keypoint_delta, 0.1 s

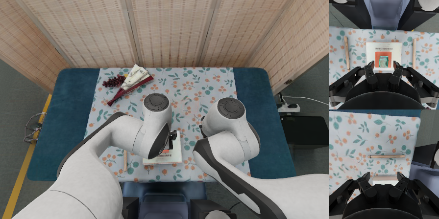R 171 706 167, 0 100 0, 3 0 -100, 85. L -26 705 151, 0 99 -11, -100 0 -4, 61. Camera 879, -1 92 40, 100 1 0

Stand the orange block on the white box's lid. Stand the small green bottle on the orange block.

R500500500500500505500500496 L478455497495500502504500501
